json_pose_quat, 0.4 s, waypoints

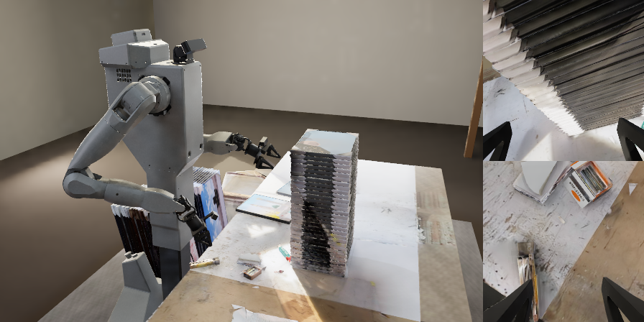R 262 -149 158, 47 23 -85, 55 -83 8, 59. L 443 258 419, 93 2 -38, -12 -93 -34, 90. Camera 984 -1643 1142, -33 88 -34, 94 35 0
{"right": {"position": [0.262, -0.149, 0.158], "rotation": [0.042, -0.917, -0.288, -0.271], "gripper": 0.059}, "left": {"position": [0.443, 0.258, 0.419], "rotation": [0.110, -0.817, 0.144, -0.547], "gripper": 0.090}}

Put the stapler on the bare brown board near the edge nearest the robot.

{"right": {"position": [0.210, -0.118, 0.065], "rotation": [0.078, -0.926, -0.329, -0.169], "gripper": 0.060}, "left": {"gripper": 0.089}}
